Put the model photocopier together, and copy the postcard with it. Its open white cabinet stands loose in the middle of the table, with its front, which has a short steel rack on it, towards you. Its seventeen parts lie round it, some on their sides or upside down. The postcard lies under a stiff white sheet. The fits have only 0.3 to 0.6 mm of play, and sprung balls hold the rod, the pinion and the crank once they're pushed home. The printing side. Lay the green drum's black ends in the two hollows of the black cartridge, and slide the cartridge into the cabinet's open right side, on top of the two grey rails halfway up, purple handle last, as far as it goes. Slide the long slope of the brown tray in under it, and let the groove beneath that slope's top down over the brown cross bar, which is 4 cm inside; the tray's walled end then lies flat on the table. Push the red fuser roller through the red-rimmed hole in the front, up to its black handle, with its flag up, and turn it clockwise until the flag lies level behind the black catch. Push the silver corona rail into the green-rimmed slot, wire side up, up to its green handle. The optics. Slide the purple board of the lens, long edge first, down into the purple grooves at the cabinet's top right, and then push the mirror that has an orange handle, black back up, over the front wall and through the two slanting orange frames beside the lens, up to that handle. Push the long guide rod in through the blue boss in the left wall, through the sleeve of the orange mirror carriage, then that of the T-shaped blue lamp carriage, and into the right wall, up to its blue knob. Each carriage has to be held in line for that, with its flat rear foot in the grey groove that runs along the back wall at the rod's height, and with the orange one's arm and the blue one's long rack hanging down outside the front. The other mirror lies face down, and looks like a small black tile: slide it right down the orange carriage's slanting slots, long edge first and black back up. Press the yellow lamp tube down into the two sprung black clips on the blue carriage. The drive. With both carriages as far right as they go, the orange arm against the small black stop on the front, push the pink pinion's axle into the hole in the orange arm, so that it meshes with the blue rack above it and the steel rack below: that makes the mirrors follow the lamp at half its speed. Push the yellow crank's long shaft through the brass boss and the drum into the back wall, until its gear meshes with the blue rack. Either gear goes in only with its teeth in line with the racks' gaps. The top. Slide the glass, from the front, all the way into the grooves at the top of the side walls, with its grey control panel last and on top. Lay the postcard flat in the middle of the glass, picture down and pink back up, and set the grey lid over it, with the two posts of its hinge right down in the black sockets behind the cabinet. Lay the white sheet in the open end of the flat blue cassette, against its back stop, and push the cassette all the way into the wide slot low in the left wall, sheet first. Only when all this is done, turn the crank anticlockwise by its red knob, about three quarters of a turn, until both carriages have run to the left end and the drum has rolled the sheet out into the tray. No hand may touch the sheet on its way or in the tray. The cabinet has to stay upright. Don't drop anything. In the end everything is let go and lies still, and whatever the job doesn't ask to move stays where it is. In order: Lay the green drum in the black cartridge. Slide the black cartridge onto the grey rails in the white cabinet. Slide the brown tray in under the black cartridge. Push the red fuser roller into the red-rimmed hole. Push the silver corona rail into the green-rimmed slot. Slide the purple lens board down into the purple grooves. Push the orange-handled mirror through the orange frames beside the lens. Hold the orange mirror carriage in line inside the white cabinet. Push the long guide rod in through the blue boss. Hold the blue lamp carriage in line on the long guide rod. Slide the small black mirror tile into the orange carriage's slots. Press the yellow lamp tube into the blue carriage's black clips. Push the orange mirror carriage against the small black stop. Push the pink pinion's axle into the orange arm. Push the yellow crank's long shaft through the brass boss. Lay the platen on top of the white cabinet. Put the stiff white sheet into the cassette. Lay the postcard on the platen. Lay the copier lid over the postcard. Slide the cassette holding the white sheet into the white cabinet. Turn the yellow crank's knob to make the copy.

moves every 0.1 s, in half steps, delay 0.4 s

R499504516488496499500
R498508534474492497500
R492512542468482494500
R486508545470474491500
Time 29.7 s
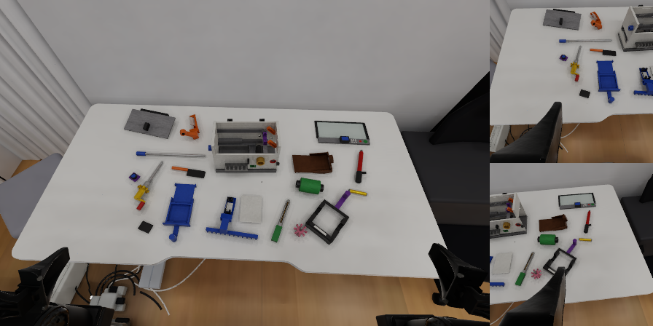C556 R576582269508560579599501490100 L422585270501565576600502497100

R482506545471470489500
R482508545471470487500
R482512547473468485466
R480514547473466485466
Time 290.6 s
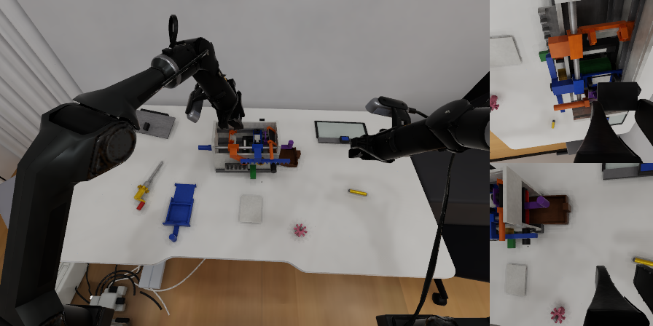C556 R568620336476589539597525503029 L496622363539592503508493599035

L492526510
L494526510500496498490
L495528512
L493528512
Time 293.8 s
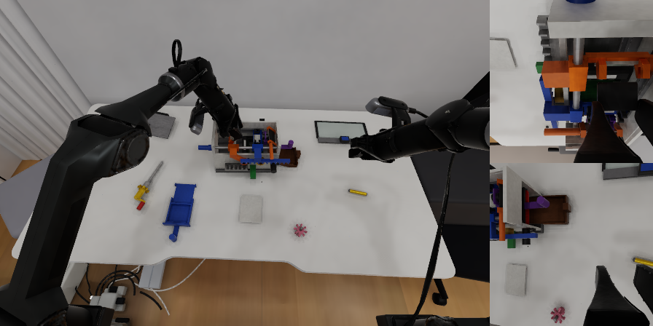C556 R568620336476589539597525503029 L494635365543590497501502600035

L500492502
L500492502
L500494500
hold
hold
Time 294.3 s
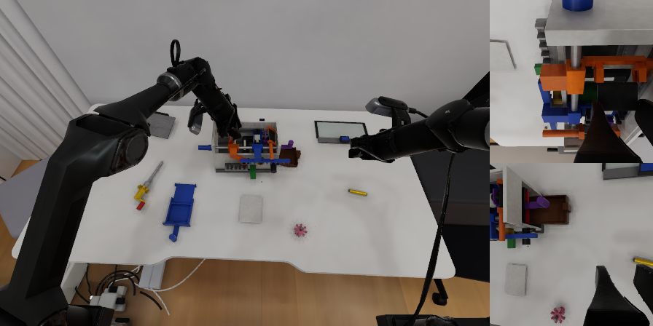C556 R568620336476589538597525503029 L494635365543590498501502600035

hold
hold
L498506500
L494510502
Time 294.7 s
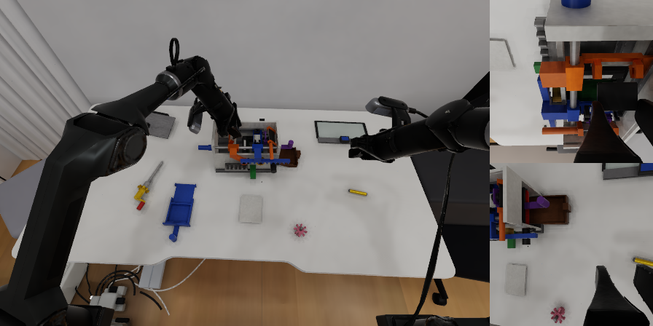C556 R568620336476589538597525503029 L493634366543590499501501600035

L492512502
L488512503
L492512500
L494508500
L496504500
L496504500
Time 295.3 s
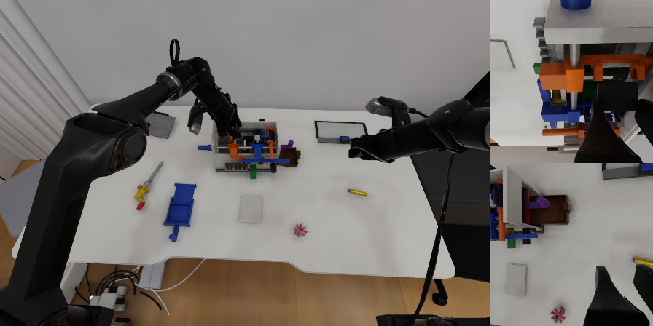C556 R568620336476589538597525503029 L493635365543590499501501600035

hold
hold
hold
hold
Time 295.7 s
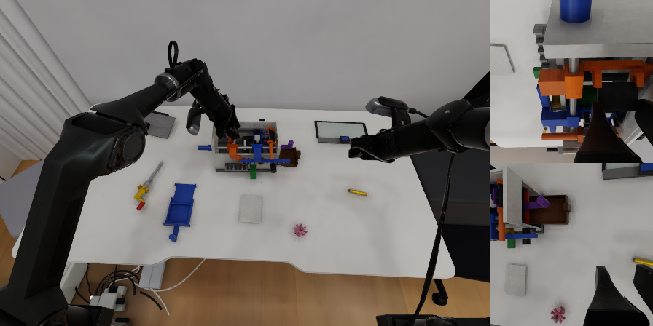C556 R568620336476589538597525503029 L492636366543590499501501600035

L500504500
L498506502
L498506502
L500506500
L500506500
L500506500
L500506500
L500506500
L500506500
L500504500
L500504500
L500504500
L500504500
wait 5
L498502500
L496504500
L496504500
L498504500
L498504500
L498504498
L500504500
L500504500
hold
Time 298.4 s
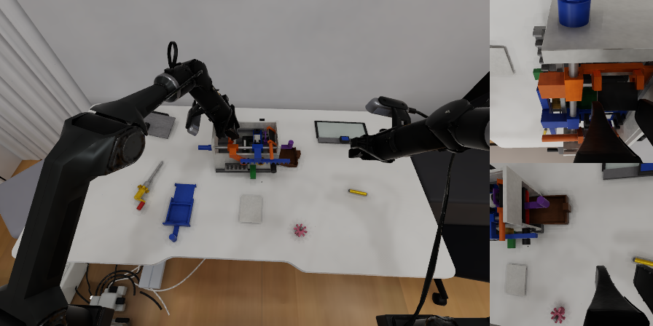C556 R568620336476589538597525503029 L492637366543590499501501600035

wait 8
L498504500
L496506500
L498504500
L498504498
hold
hold
hold
hold
hold
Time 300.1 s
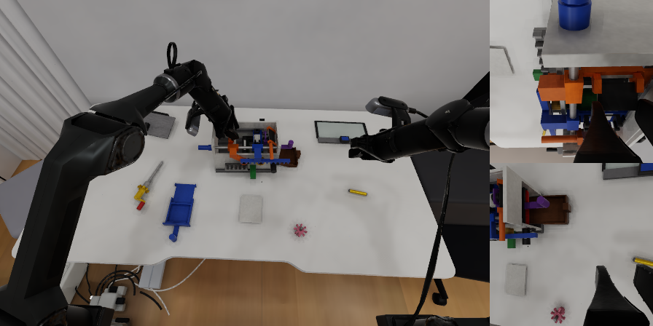C556 R568620336476589538597525503029 L492637366543590499501501600035

hold
hold
hold
hold
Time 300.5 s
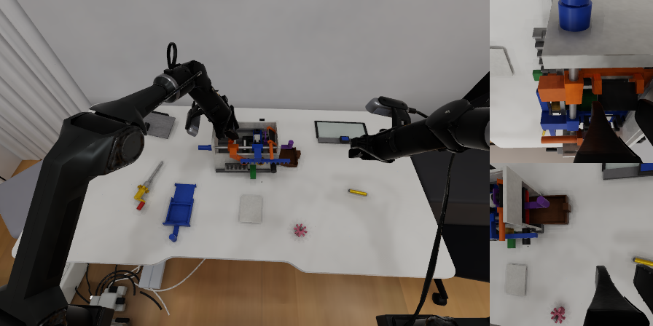C556 R568620336476589538597525503029 L492637366543590499501501600035

hold
R506514500496516498500 L500498500
R514528499492532498500 L500494500
R518540497490544498500 L500496500500500500514
R522546499492546494500 L500496500500500500507
R522548501492546494500 L500496500
R522548501492546494500 L502488500
R520546503492544494500 L492456498
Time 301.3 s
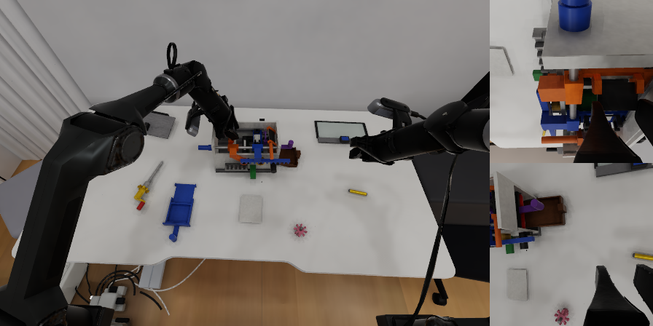C556 R569621335479590538596526492029 L492637366544590499501501600035

R518544501492542494500 L484430499
R514532503496530496500 L484428499
R512532505496532496500 L472418491508508500500
R514536505496534496500 L465404484514518499500
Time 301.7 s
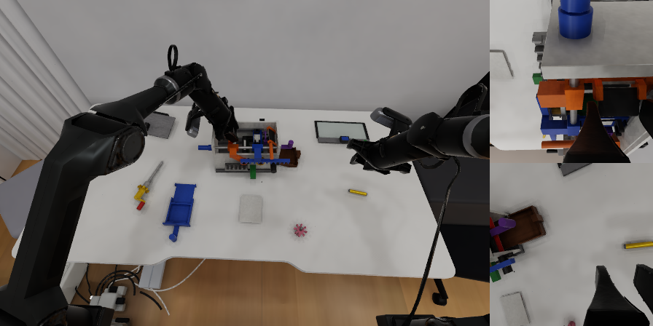C556 R573629334493593536590521461029 L491639366543590499501501600043

R516542507494542496500 L459406476522532501500
R517540511496544496500 L455428472526540503500
R515538513496544496500 L450464468526542507500
R514540507494544496500 L449478470528542507500
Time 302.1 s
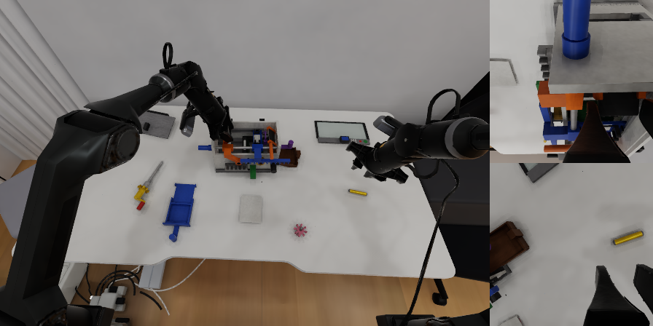C556 R576635333503595530580516442029 L485634365540591499504499600042

R516542503492544496500 L447476475530542507500
R518542501490544496500 L447472477532542506500
R518542501490544496500 L449470478532542506500
R516542501490544494500 L449470478532542506500
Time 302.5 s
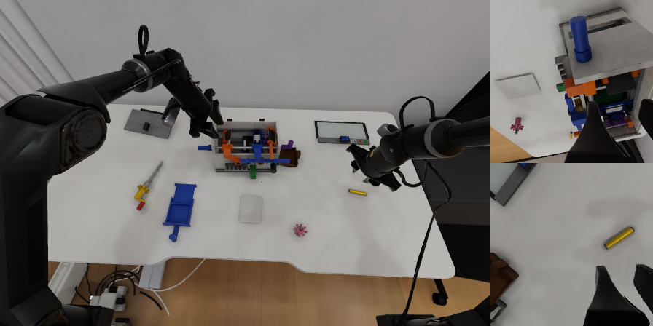C556 R579642334512596526562513422029 L477628358538593501527488595042

R516542501490544494500 L451470478530542507500
R516542501490544494500 L451472476530540505500
R518544499490544496500 L453472476530540505500
R518544497490544496500 L453472476530540505500
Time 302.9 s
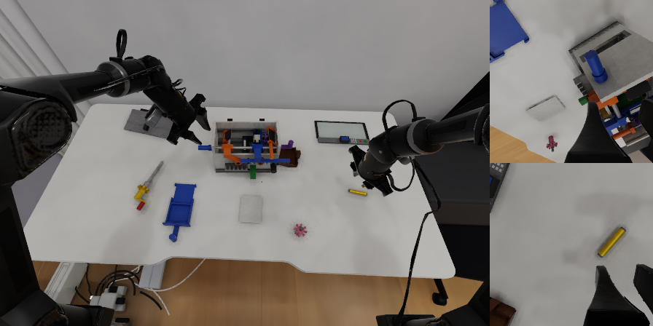C556 R582648333518597517542508410029 L468627354535594505548478585042

R510530498492530498500 L453472478532540504500
R506516498496518498500 L453474478532542506500
R504506500498506498500 L453474478532542506500
R502504502 L451474478530542507500
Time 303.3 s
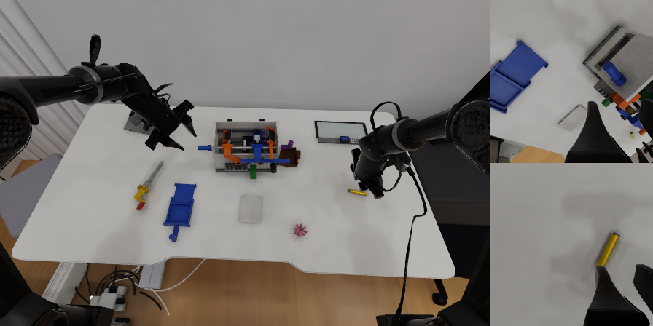C556 R584656333524597505516501401029 L457625348533594511570468564042

R502504502 L469476489522526503500
R502504502 L474476491522524501500
R502504500 L476476491520522501500
L477476487520526501500
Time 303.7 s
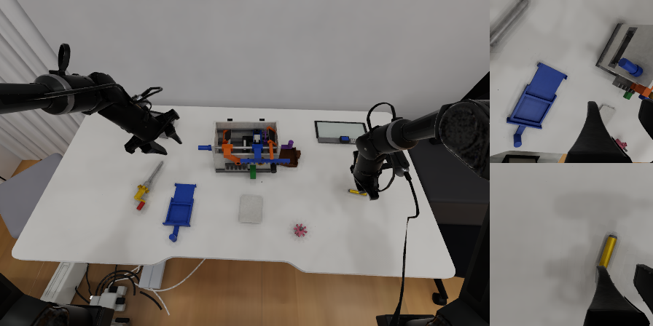C556 R585657333525597502508500400029 L448624343533593517584463540042

L484478495516516501500
L488480499514512501500
L488480499514510499500
L490480496512512499500
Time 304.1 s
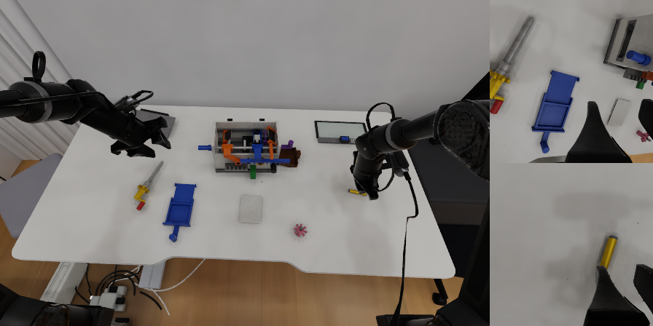C556 R585658333525597501508500400029 L442623340534592520589462523042

L488480499512510499500
L490480498512510499500
L490480496512510499500
L492480498512508499500
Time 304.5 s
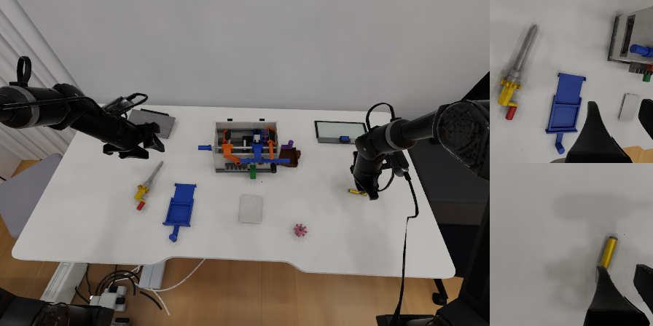C556 R585658333525597502508499400029 L440623339534591522591462515042

L498480502508506498500
L502482506506502498500
L504482506
L506482506
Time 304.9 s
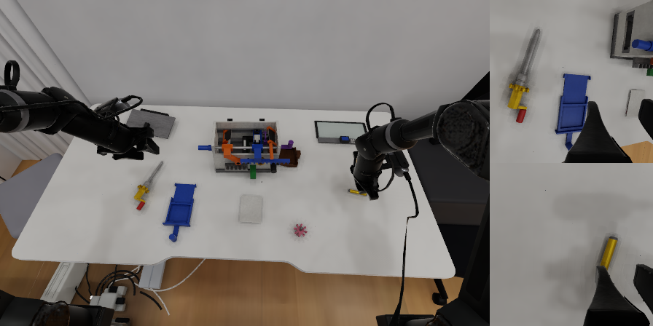C556 R585658333525597502508499400029 L437623338535591524593463507042

L506482506
L504484504
L504490504
L502494502
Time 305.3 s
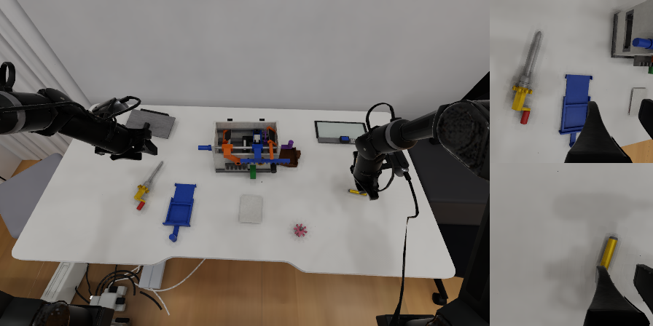C556 R585658333525597502508499400029 L436622338535590525593463505042

L502496502
L500496502
hold
hold
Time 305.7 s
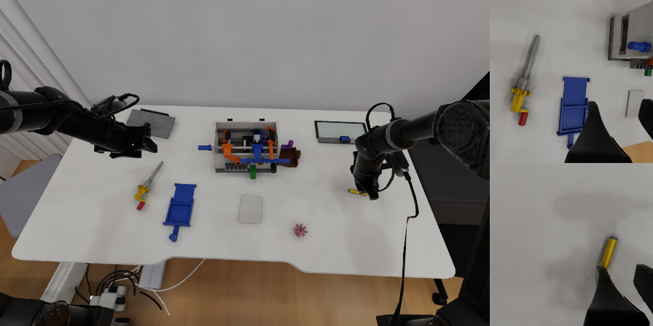C556 R585658333525597502508499400029 L437621338535590526592462505042

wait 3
R502516504500500500495
R504530504500500500495
R506538506
R504528508
R504522510
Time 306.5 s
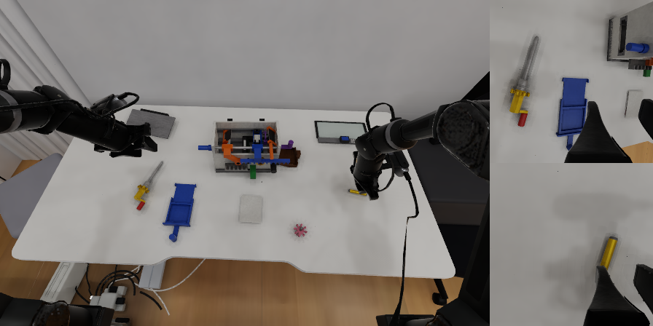C556 R585658333526597501508499400028 L437620339536590527592462505042

R506520510
R506520508
R506518508
R504516508
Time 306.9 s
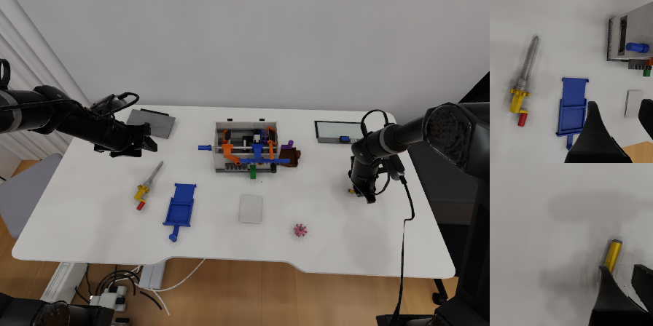C556 R586663332526597500509498400025 L437620339536590527592462505042

R504516508
R504514508
R504508508
R504504506
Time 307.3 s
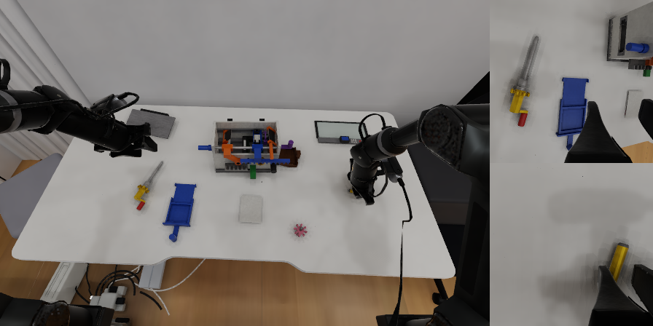C556 R586667333526596500509498400025 L437620339536590527592462505042

R504506504
R502506504
R502504504
R504504502
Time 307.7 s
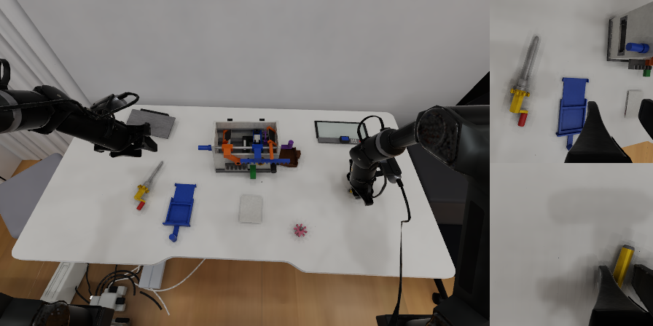C556 R586668333526596500509498400025 L437620339536590527592462505042

R504504500
R502504500
R502504500
hold
R500504498
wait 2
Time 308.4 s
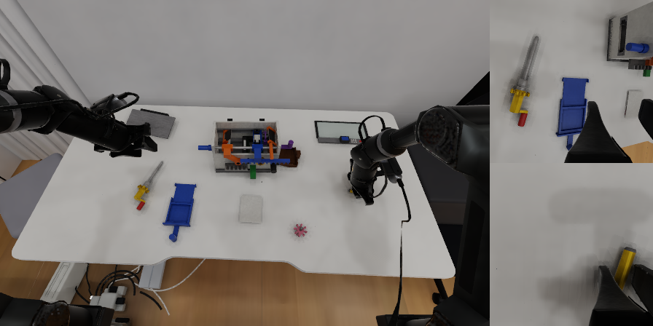C556 R587668333526597501508499400024 L437620339536590527592462505042

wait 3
R500504498500500500476
R500504498500500500476
R500504492498500500491
R500504492498500500492
R500504492498500500492
R500502492498500500492
R500502492
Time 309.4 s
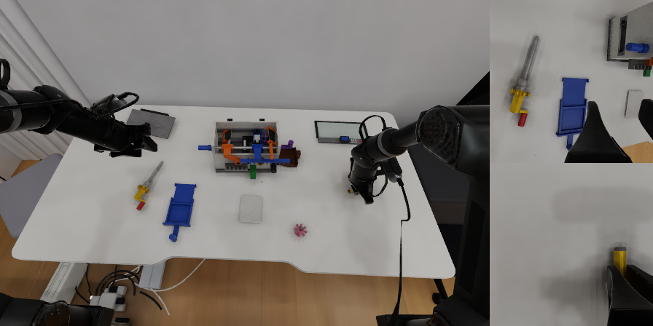C556 R587668335526597503508501400009 L437620339536590527592462505042

R500504492
R500502492
R500502492
R500502492
R500502492
R500502492
R500502492
R500502494
R500502496
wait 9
R496468498500498500492
R492434500498496500492
R465416514500482500492
R438406535504468498492
R416412544504458498492
R408418546504454498492
R408418552504454500492
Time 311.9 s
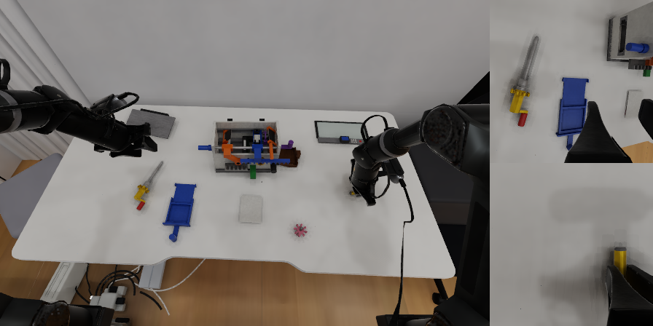C556 R586663333525597501510498401009 L437620339536590527592462505042

R408416554506452500492
R408416554506452500492
R406416553506452500492
R410418548506456502492
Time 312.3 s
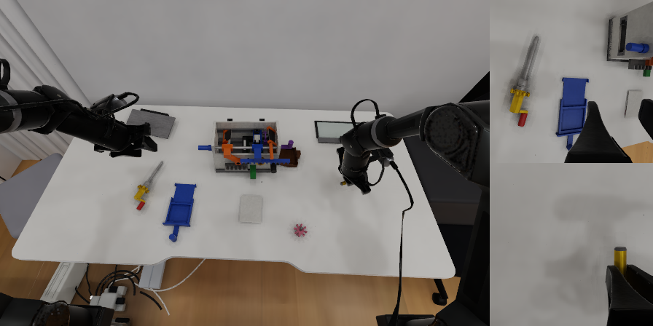C556 R573654338525597507535498406009 L437620339536590527592462505042

R414422544506458502492
R432432535506468502492
R432432535506468502492
R428430537506466502492
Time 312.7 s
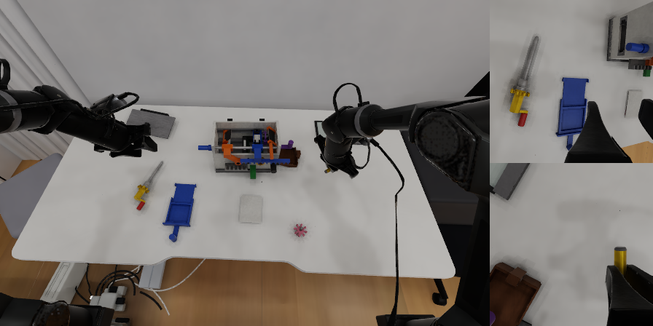C556 R559645345522597513559498419009 L437620339536590527592462505042

R436434535506470502492
R430436533504468502492
R426438534504464502492
R435446529504470502492
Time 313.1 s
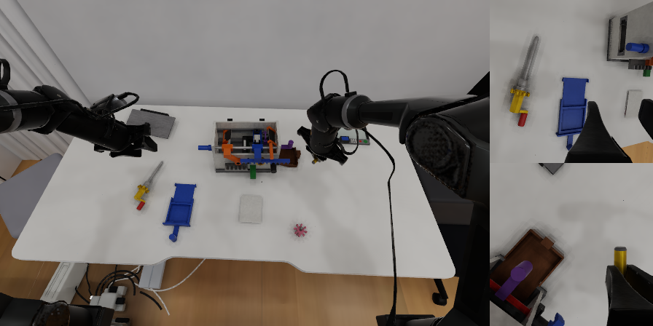C556 R551640349519597517572498430009 L437620339536590527592462505042

R429446529504466502492
R423444532504464502492
R435448525502468502492
R429448525502466502492
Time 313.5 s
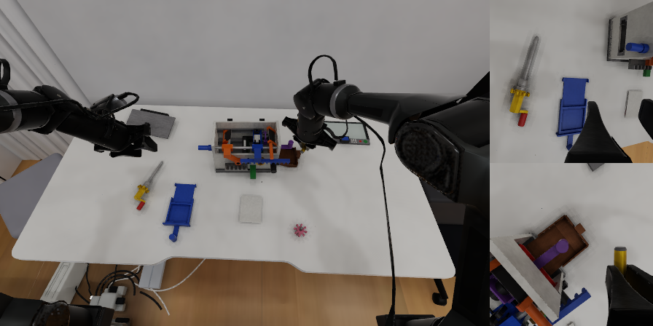C556 R540633354515596522584499446009 L437620339536590527592462505042

R423450530504464502492
R435454523504470502492
R427458523504466504492
R419460528504462504492
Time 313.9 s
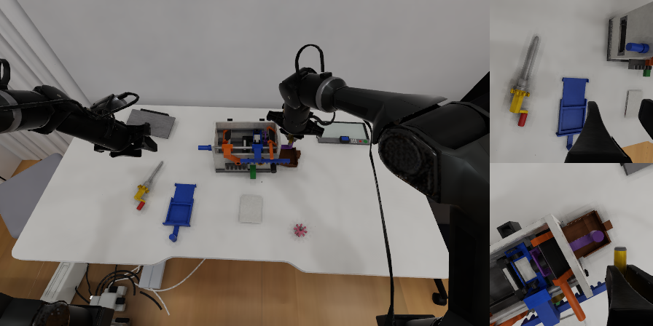C556 R530629358511597523593498462009 L437620339536590527592462505042

R435462523504470504492
R439476519502472504492
R445488517502474504492
R447492517504474502492
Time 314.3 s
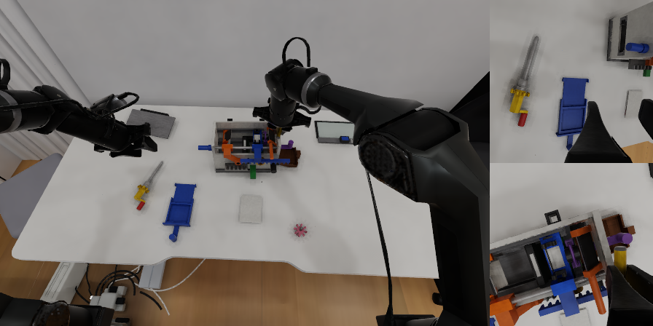C556 R522628362508597525597498477009 L437620339536590527592462505042

R453490512504480502492
R462488510504486504492
R472486507504492506492
R480484507506494506492
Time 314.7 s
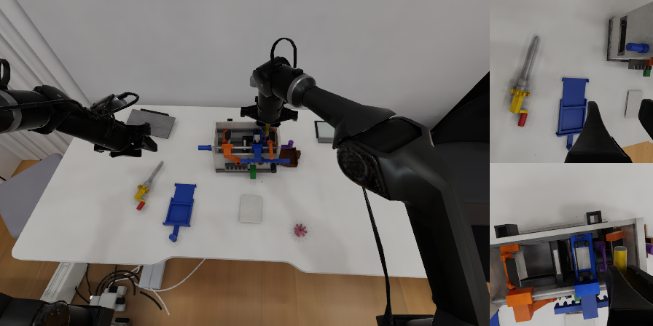C556 R514630366504597525600498492009 L437620339536590527592462505042

R480482509506496506492
R480484511506496506492
R480486509506496506492
R480482511508496506492
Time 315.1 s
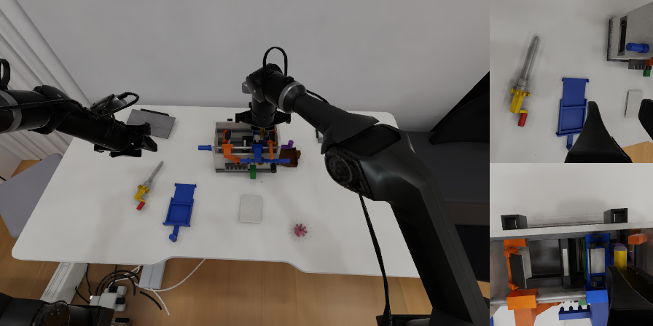C556 R511634366503597523600497499009 L437620339536590527592462505042

R479476513508496508492
R480474511508496506492
R482472507506496506492
R484470507506498506492
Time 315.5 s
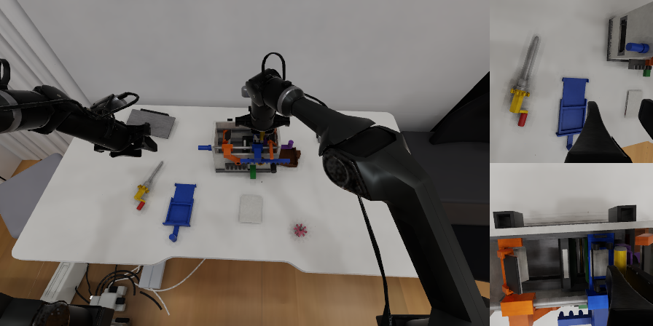C556 R511637366503597523600497500009 L437620339536590527592462505042

R484470507506498504492
R484470507506498506492
R484472507506498504492
R486474507506498504492
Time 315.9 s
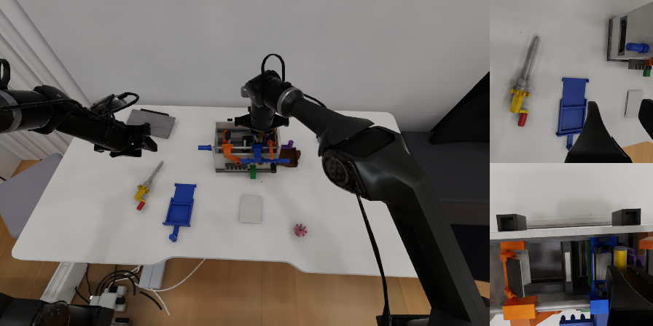C556 R510638367502597524600498500009 L437620339536590527592462505042

R490478504
R494484504
R500492504
hold
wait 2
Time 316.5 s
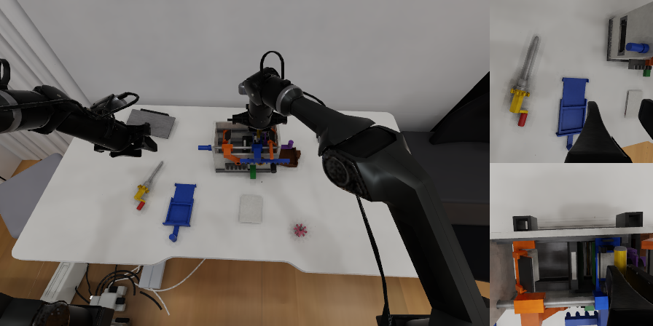C556 R508635367500596527600499501009 L437620339536590527592462505042

R500508500
R498512500
R498516498
R498522498
R500528496
R502528494
R504526492
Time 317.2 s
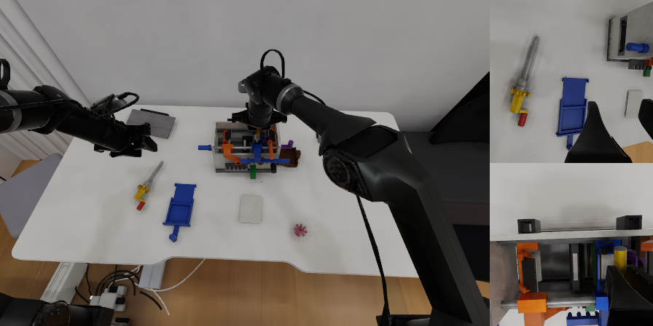C556 R508634368500596528600500501009 L437620339536590527592462505042

R504522492
R504520492
R504520492
R504520492
